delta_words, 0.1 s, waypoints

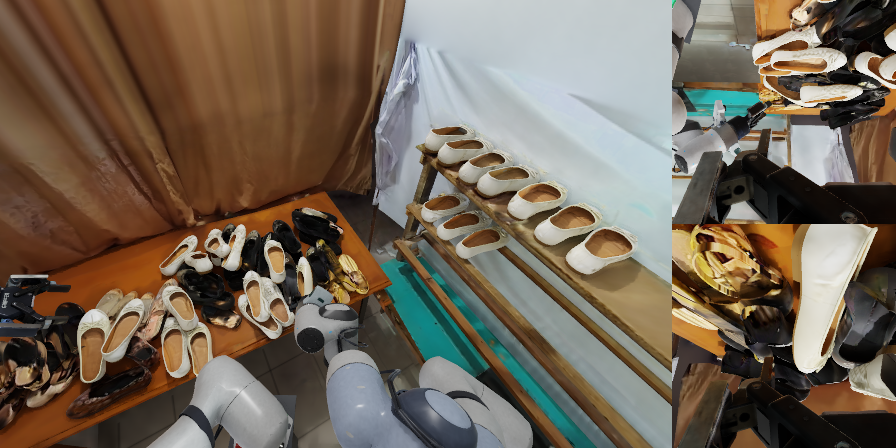R -78 937 508, -10 67 74, -98 7 -19, 82. L -623 627 304, 61 71 36, -51 0 86, 88. Camera 1092, 2 73 68, 100 -3 0

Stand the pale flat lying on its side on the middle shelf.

R down 43 away 17 tipaway 0 open 1 L right 0 tipaway 0
